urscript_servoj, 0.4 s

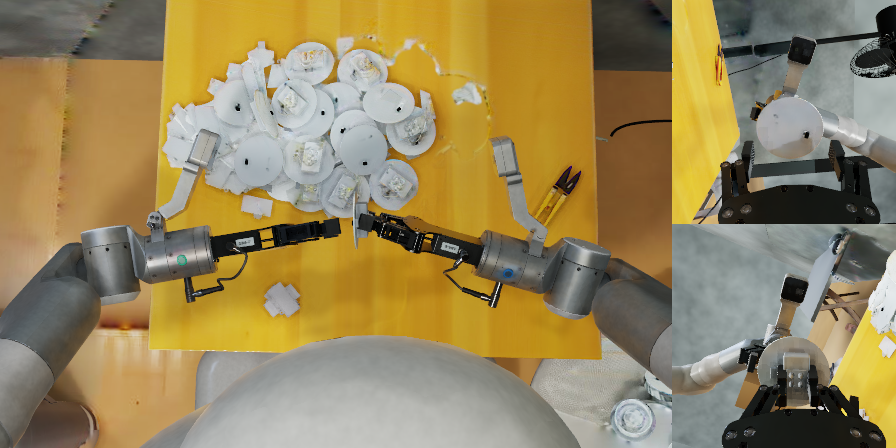R joints 22 35 -78 -61 97 4 61, 319 -11 159, 23 97 7, 37 -2 -93, 17. L joints -6 35 45 -70 -82 36 -54, 307 39 163, 20 -98 -2, -11 -4 99, 69. Camera 124 22 1261, 17 1 -99, 4 -100 0
servoj([0.3876, 0.6065, -1.3564, -1.0583, 1.6899, 0.0763, 1.0660]) # right
rq_move(191) # right
servoj([-0.0963, 0.6196, 0.7848, -1.2282, -1.4246, 0.6222, -0.9345]) # left
rq_move(3) # left

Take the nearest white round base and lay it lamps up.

servoj([0.4868, 0.7899, -1.4359, -1.3773, 1.4715, 0.1003, 0.6580]) # right
rq_move(214) # right
servoj([-0.1701, 0.7742, 0.7705, -1.3788, -1.3015, 0.6548, -0.7166]) # left
rq_move(0) # left
